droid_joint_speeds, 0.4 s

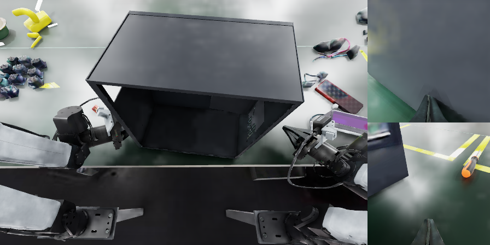R joints -38 91 15 31 -68 -42, 283 -334 63, 78 56 -27, 58 -81 -2, 0. L joints 0 100 17 51 60 29, 289 167 60, 43 -87 -26, -90 -44 -1, 0. Camera 54 6 554, 45 1 -89, 2 -100 0

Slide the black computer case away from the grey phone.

[0.00, 0.00, 0.00, 0.00, 0.00, 0.00, 1.00, -0.17, 0.00, -0.14, 0.41, -0.21, -0.25, 1.00]
